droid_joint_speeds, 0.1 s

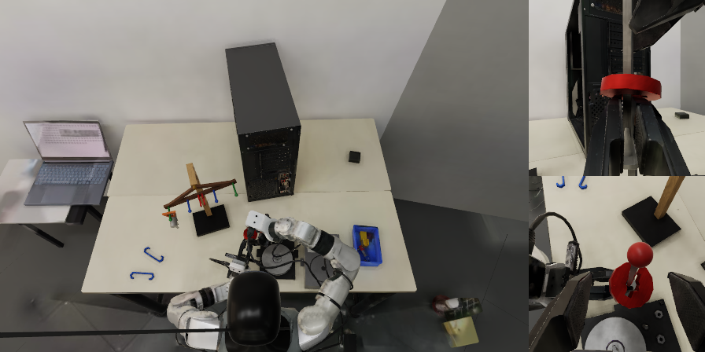R joints -94 -54 51 -9 86 62 15, 291 26 213, 24 70 -68, 96 -29 4, 60. L joints -32 38 -70 -2 -10 -39 61, 292 37 162, 85 -27 45, -29 -96 -2, 7. Camera -83 -37 1147, 53 2 -85, -1 -100 -3

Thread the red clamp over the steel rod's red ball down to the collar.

[0.00, 0.00, 0.00, 0.00, 0.00, 0.00, 0.00, 0.26, 0.00, 0.00, 0.00, 0.00, 0.00, 0.00, 0.00, 1.00]
